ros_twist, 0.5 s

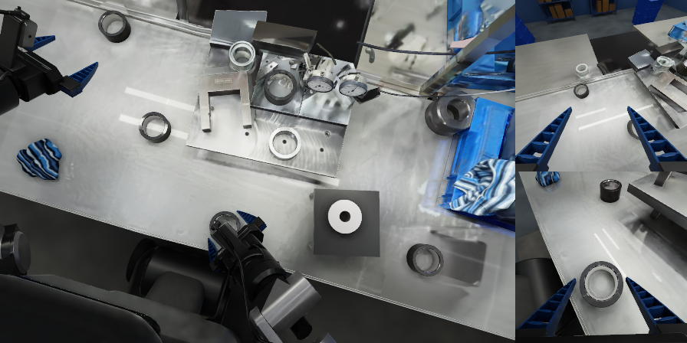R 180 -59 32, 33 58 -74, 87 -50 0, 92. L 433 325 230, 78 -20 -59, -26 -96 -3, 101. Camera 225 -126 881, 13 4 -99, 28 -96 0

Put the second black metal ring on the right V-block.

right_twist: {linear: {x: 0.003, y: 0.002, z: -0.009}, angular: {x: 0.00, y: -0.01, z: 0.00}}
right_gripper: {position: 0.032}
left_twist: {linear: {x: 0.000, y: 0.000, z: 0.000}, angular: {x: 0.00, y: 0.00, z: 0.00}}
left_gripper: {position: 0.101}
